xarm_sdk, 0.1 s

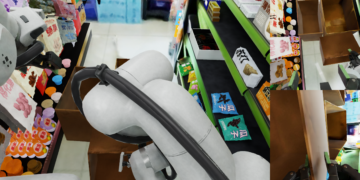R 389 -50 355, 82 15 -56, 56 1 83, 35. L 347 270 875, 48 -1 -88, 1 -100 1, 87. Camera -127 3 1286, 70 -2 -71, 0 -100 3
right.set_servo_cartesian([388.6, -49.6, 354.6, 124.1, -4.3, 97.4])
right.set_gripper_position(338)
left.set_servo_cartesian([347.2, 270.1, 875.1, 179.1, -28.5, 0.8])
left.set_gripper_position(849)

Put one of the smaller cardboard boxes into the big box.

right.set_servo_cartesian([389.8, -49.9, 359.4, 124.3, -4.3, 97.4])
right.set_gripper_position(2)
